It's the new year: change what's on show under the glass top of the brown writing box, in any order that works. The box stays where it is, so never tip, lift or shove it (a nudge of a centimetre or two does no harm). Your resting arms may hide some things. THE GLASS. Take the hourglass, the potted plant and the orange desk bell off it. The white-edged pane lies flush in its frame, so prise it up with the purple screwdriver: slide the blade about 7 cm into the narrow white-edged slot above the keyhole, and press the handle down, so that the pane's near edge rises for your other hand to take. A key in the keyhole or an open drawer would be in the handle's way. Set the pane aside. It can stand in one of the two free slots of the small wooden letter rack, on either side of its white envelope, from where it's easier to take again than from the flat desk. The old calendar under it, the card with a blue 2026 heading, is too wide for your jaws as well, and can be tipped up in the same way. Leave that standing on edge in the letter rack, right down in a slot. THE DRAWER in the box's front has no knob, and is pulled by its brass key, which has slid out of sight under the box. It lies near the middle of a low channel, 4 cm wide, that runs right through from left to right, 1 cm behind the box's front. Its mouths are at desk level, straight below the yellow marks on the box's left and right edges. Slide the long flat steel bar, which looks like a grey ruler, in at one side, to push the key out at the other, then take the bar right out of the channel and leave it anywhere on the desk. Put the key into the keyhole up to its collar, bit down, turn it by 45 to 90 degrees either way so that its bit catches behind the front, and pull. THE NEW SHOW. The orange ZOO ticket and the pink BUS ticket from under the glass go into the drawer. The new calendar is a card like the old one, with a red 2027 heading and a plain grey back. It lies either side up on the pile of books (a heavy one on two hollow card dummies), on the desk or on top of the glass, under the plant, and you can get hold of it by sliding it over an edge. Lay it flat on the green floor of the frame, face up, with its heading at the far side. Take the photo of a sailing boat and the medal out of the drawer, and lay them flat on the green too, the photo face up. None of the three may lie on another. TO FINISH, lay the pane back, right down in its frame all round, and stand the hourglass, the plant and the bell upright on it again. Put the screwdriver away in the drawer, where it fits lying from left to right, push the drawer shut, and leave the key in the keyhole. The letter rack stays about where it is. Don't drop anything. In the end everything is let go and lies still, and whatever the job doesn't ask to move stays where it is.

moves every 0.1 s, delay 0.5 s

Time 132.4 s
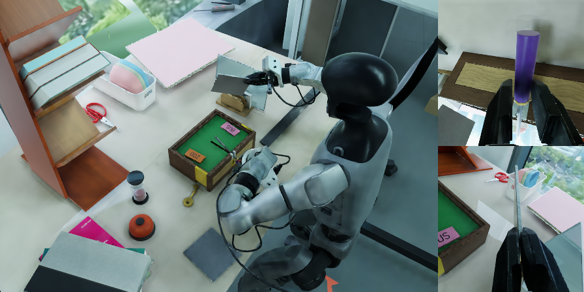C550 R525713487406527521514474596003e602714465 L519746433476581554429524433016e511701366

R506502512486519493497
R506502508488515494497
R502500503494507497497
R499497500497503499497
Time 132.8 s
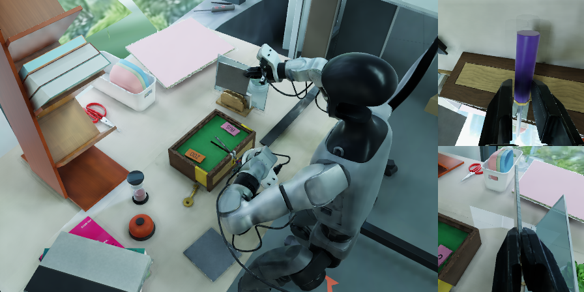C550 R525711491415537537537492593004e592714465 L519746433476581554429524433016e511701366

R499495502
R498496500
R499495501
R499495501
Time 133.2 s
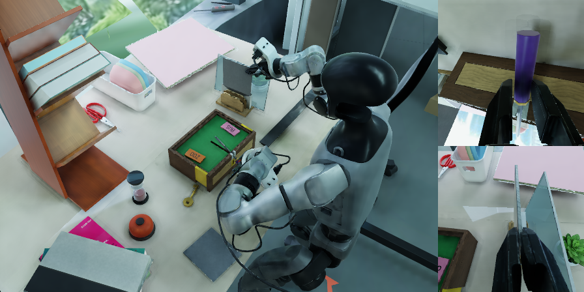C550 R526711494428551547556503583003e583710465 L519746433476581554429524433016e511701366

R499496501
R499497500
hold
hold
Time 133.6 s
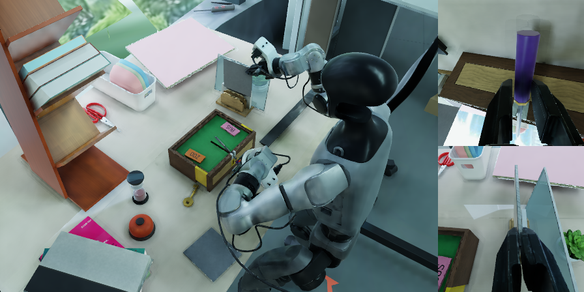C550 R526711494429553547558504582003e583709466 L519746433476581554429524433016e511701366

hold
hold
R500509500
R500518500
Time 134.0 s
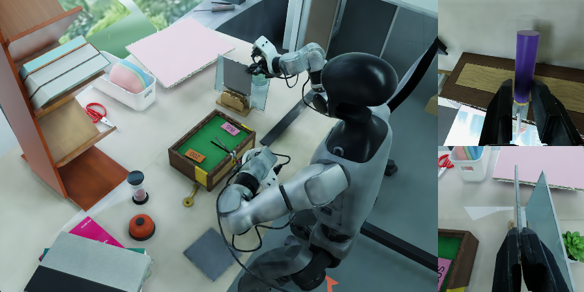C550 R526710494429552548558504581003e582709466 L519746433476581554429524433016e511701366

R501524501501500501497
R500523502503500502497e527511499
R500521502503500503497e525510498
R499522501503500503497
R497519499504500503497
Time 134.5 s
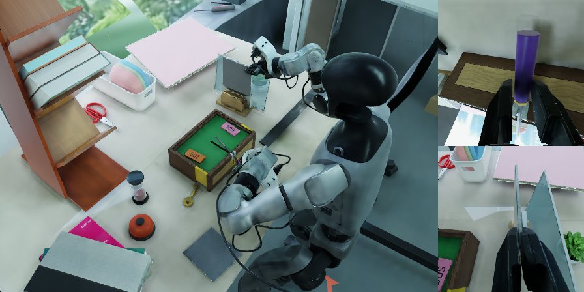C550 R526712493429552547557504582003e584710466 L519746433476581554429524433016e511701366

R498516499506500501497
R498510500505500500497
R499509499505500499497
R499509498505501499497
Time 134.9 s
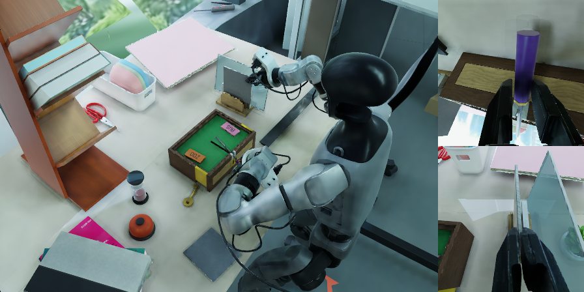C550 R526721494428551548557504582004e592714465 L519746433476581554429524433016e511701366

R499510498505501499497
R500506498503500499497
R500506498503500499497
R500507498503500498497
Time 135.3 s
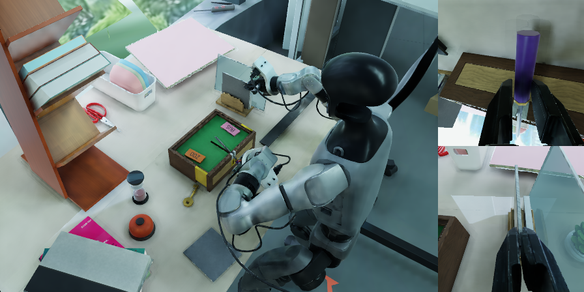C550 R525726493428548550557500582004e595716463 L519746433476581554429524433016e511701366

R500509497504500498497
R500509497504500498497
R500507497
R501505498
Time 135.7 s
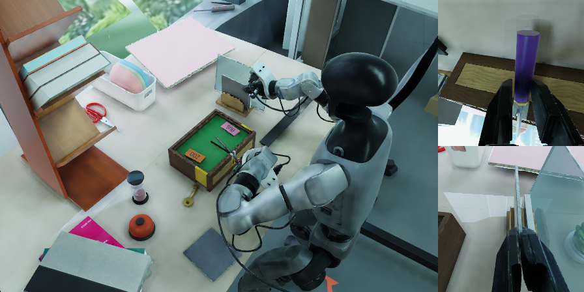C550 R525729493429546553558495581003e595717462 L519746433476581554429524433016e511701366

R501505498
R502505498
R502505498
R502505498
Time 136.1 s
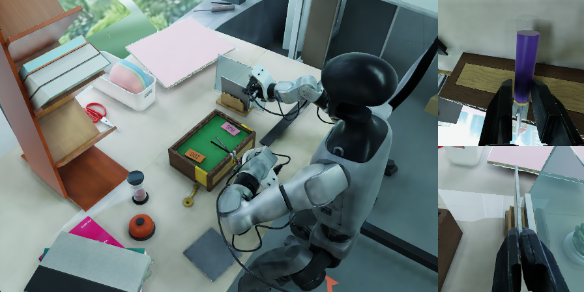C550 R524730493430544556558489581003e595718462 L519746433476581554429524433016e511701366

R501505498
R501505499
R501504499498499499519 L506496496
R501504499498499499519 L511492491
R502503501499501499514 L518489484
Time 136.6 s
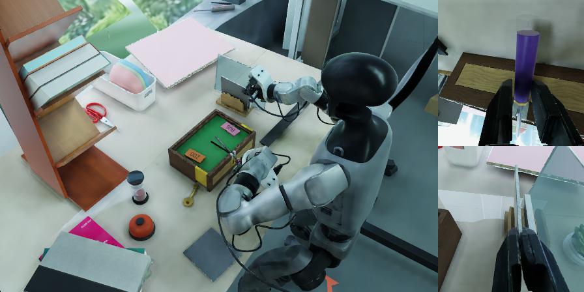C550 R524730493430543557558489581003e595718461 L519746433476581554429524433016e511701366

R501497503 L522487480501499500490
R501496503 L501477478493497498490
R500497502 L481465481487497494490
R507493497 L467467468480494490490
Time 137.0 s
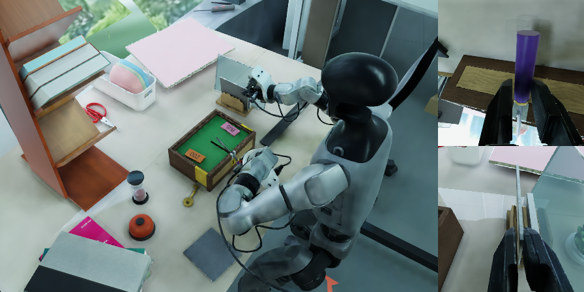C550 R524732492429545555557490582013e595718461 L520746431477582553429523433016e511701366

R513489491500500499500 L471477456478492486490
R518487486499500497500 L480494445481491486490
R520487484498500496500 L490506443485492488490
R519490485498500497500 L499517445489495491490
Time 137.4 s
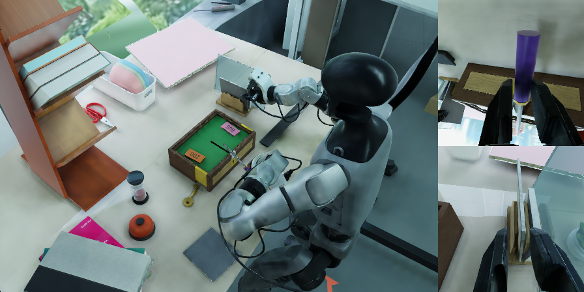C550 R524732492430546555557490581021e596719461 L522741423475585546431518430016e511698361

R518492487498500497500 L506521452492499493490
R511496492 L508522459494503496490
R505499495 L509521465495505498490
R501501498e507494506 L507523479498505499490
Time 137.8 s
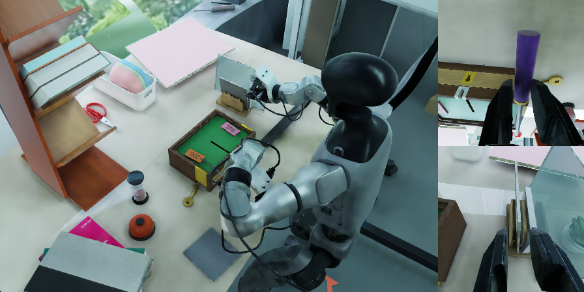C550 R529729489431547555558489581021e597719460 L512735405483597519441506419016e512683353

Re508493508 L503525489500503500490
R499502498 L499522498
R499504496 L496518501
R501502500 L496515503
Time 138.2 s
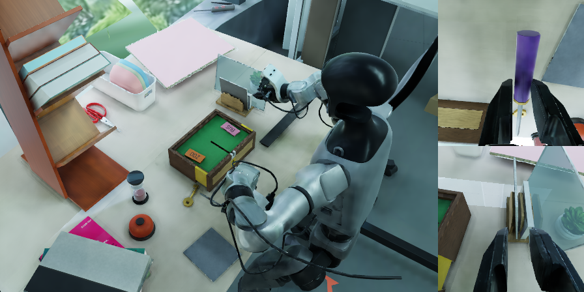C550 R534726485433550555558489581021e597720460 L514744385492600506443500418016e519678344

R501502500 L496514503
L496508502
Re504496504 L496504502
Re504496504 L497501502
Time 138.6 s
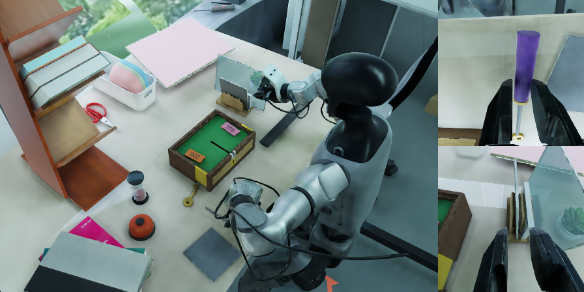C550 R533725485432550554557490581021e598719461 L516751381494600505440500420016e520680343

L498500502
L498500502
L498500502
hold
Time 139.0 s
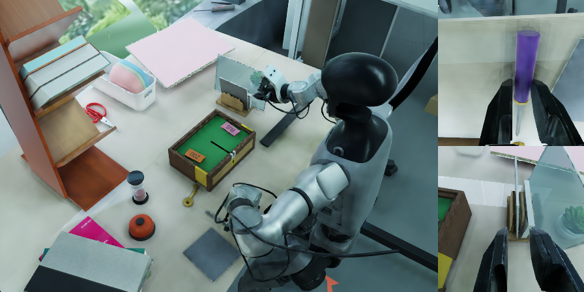C550 R534726485433550554557489581021e599718461 L516755382493600505440500420016e519682343

hold
hold
hold
hold
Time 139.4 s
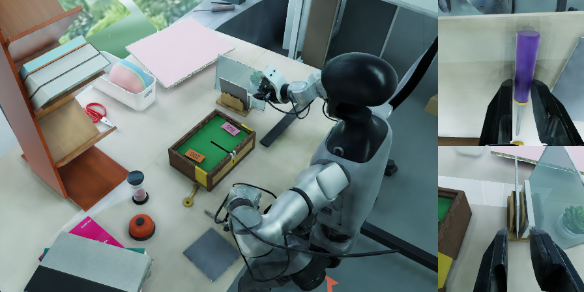C550 R534726485432550554557490581021e600718462 L515755382493600505441500420016e519682343

L500500500500500500518
L500500500500500500518
L500500500500500500514
hold
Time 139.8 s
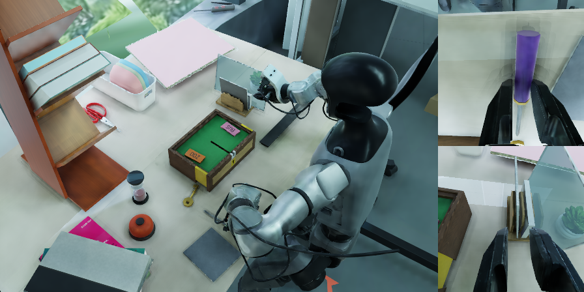C550 R534726485433550554557490581021e600718462 L515755382492600506441500419016e519682343

hold
hold
hold
hold
hold
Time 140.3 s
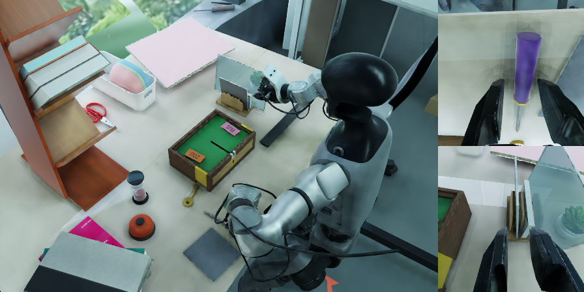C550 R534726485433550554557489581021e600718462 L515755382492600506441500419032e519682343

L500491500
L500481500
L497474506500494498500
L495473511500488495500
L489481518501478491500
L485488521502472489500
L482494522502468489500
L479494521502467490500
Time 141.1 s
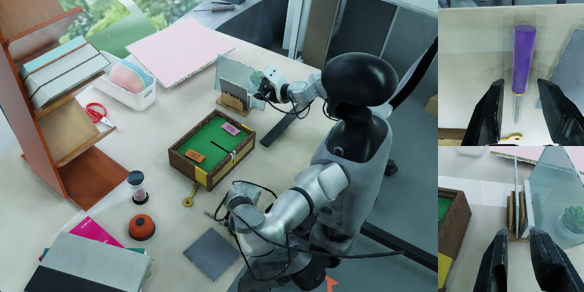C550 R534726485433550554557489581021e600718462 L514751382491599506442500419032e519680343

L479495520502467490500
L479495520503467490500
L479496520503467490500
L479496521503467490500
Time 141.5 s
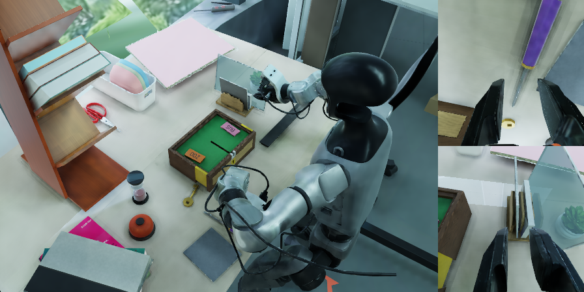C550 R534726485433550554557489581021e600718462 L511746388499600506462505407032e517681346

L479496522504467491500
L478496522504466491500
L478496523503466491500
L477496524503466491500
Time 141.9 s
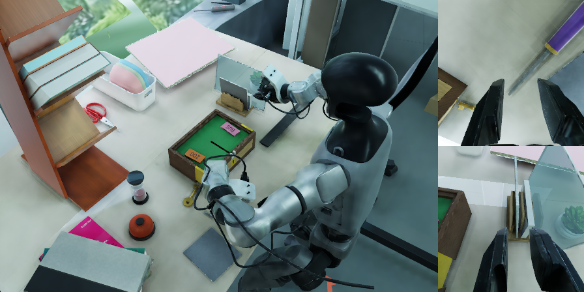C550 R534726485433550554557489581021e600718462 L505746395509599508500508400032e514684350

L477496526503467492500
L476496527503466493500
L477496528503469494500
L479496528504472494500
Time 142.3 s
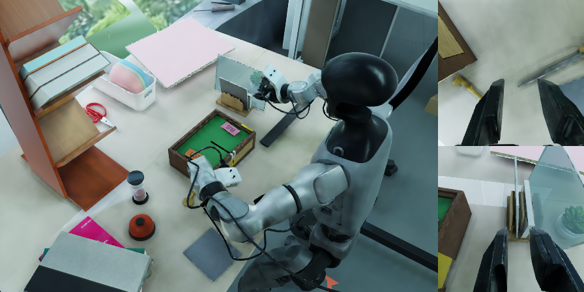C550 R534726485433550554557489581021e600718462 L499747401516598515539507408032e511688355

L482495524504477496500
L484495521503481497500
L489493513502489499500
L494493509503495500500
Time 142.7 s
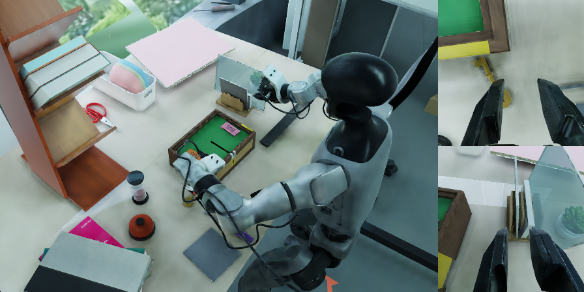C550 R534726485433550554557489581021e600718462 L493748411519595523574501433032e509692363

L495492505503498501500
L497492506503499501500
L498493505
L498493505
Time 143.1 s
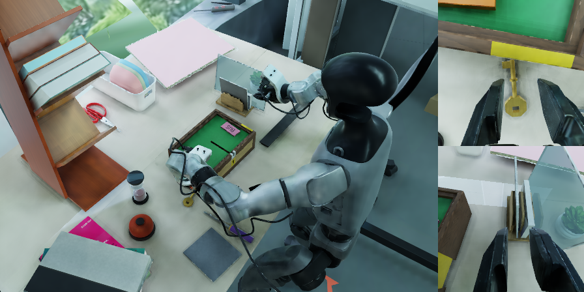C550 R534726485433550554557489581021e600718462 L489749417518594527587497451032e508694369

L498493505
L498495503
L499497502
hold
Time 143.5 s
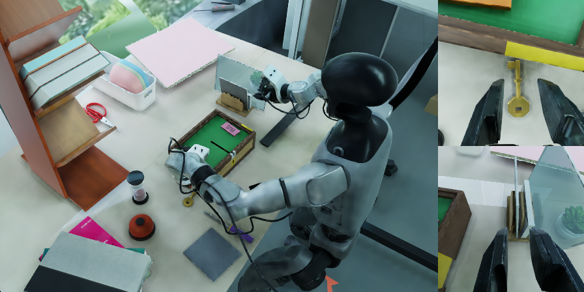C550 R534726485433550554557489581021e600718462 L488749417517594528588498453032e508694370

hold
hold
hold
L501506502
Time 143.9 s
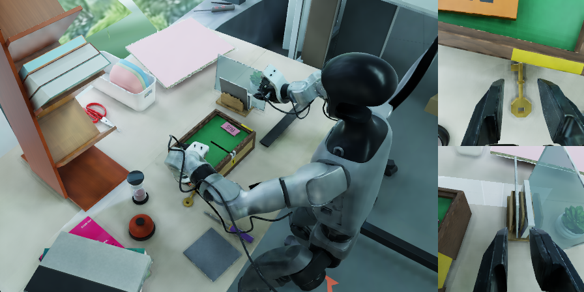C550 R534726485433550554557489581021e600718462 L487747418517594530588499453032e508694370

L503512504500501500500
L503517504
L503520502
L502518500
L501517499
L501512499
L502508498
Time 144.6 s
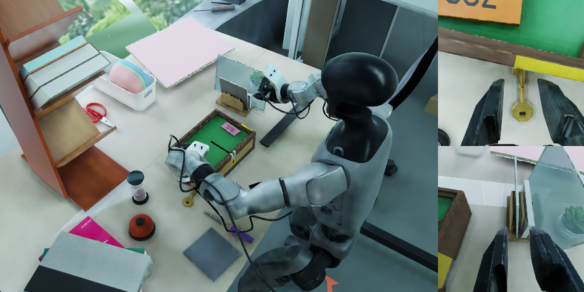C550 R534726485433550554557489581021e600718462 L488749420517594531588499453032e508694371

L502505498
L502504498
L502504498
L502504498
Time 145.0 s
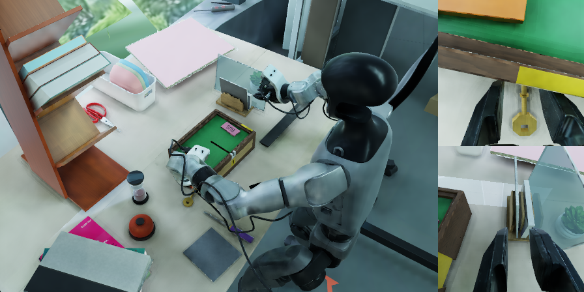C550 R534726485433550554557489581021e600718462 L488753421517594531588500453032e509697373

L502503499
L501502499
hold
hold
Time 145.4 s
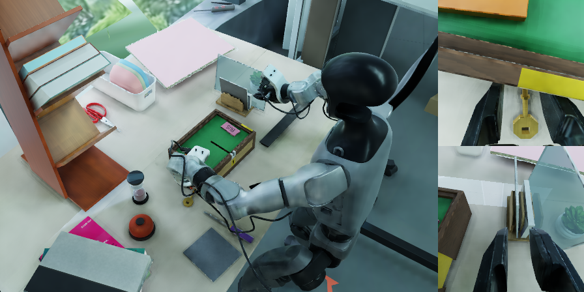C550 R534726485433550554557489581021e600718462 L488754421517594531588500453032e509697373

hold
hold
R495498493503497506505 L500500500500500500468
R489495486507495511505 L500500500500500500468
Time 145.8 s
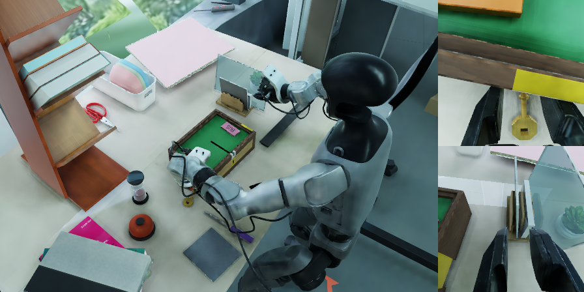C550 R534726485433550554557489581021e600718462 L488755420517594530588499452032e509698373

R482490478515490518500 L500500500500500500482
R478486473519486521500 L500500500500500500487
R477484472524482520500 L500500500500500500487
R477482472526481519500 L500500500500500500487
R480486473527480515500
R482489473527480513500
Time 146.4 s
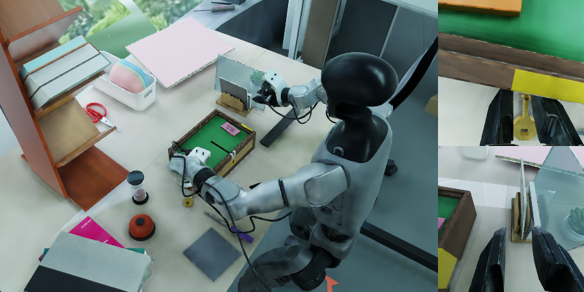C550 R531727481426541553554490583026e604719460 L488755420517594530588499452014e509698373

R484490475528479509500 L500491500
R484491475529479507500 L500482500
R485490476530480505500 L497469499503498497490
R486493476529481503500 L494460499506495495490
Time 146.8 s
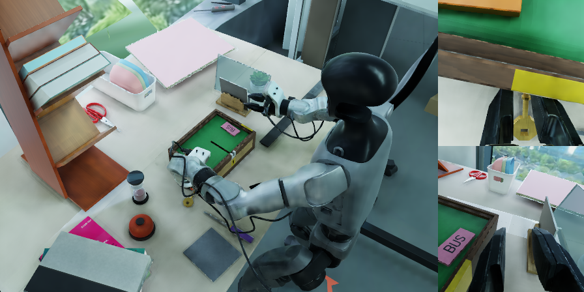C550 R524724474410510542539476589026e609720457 L488755420517594530588499452014e509697373

R487494477530482500500 L492455502513490489490
R488495478530483499500 L489453503518486484490
R488496479531484498500 L490454510522483481490
R489496480531485497500 L490455515523482481490
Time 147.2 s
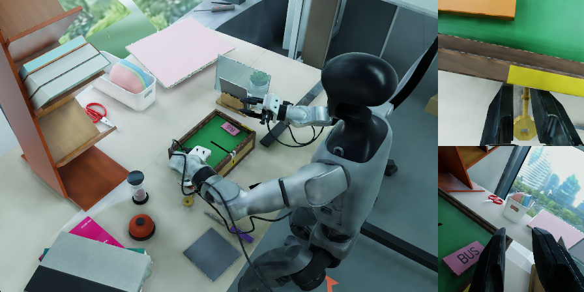C550 R518722468402491519521450584026e608718459 L488751419517594529588499452014e509695371

R489497480531486495500 L494457523522481481490
R489497482531488494500 L497459529521480480490
R489497483532490493500 L501461535521481479490
R489496484532492493500 L501463538521481479490
